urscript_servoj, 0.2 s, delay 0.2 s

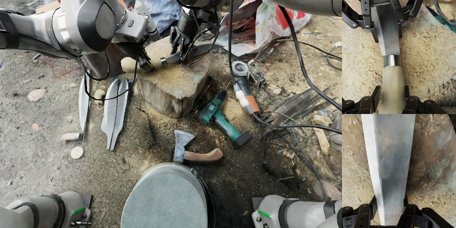R joints 17 26 11 -94 19 117 75, 558 -12 207, -18 30 -94, -84 -54 -1, 44. L joints -27 1 0 -130 -24 145 60, 506 88 222, 13 -34 -93, -93 -36 0, 42. Camera 70 -1 711, 43 1 -90, 2 -100 0
servoj([0.3029, 0.4583, 0.1929, -1.6409, 0.3260, 2.0486, 1.3149]) # right
rq_move(130) # right
servoj([-0.4640, 0.0172, -0.0005, -2.2763, -0.4230, 2.5288, 1.0490]) # left
rq_move(134) # left

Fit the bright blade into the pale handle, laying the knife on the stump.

servoj([0.3021, 0.4803, 0.2032, -1.6135, 0.3331, 2.0444, 1.3110]) # right
rq_move(82) # right
servoj([-0.4608, 0.0365, 0.0008, -2.2536, -0.3881, 2.5149, 1.0143]) # left
rq_move(82) # left
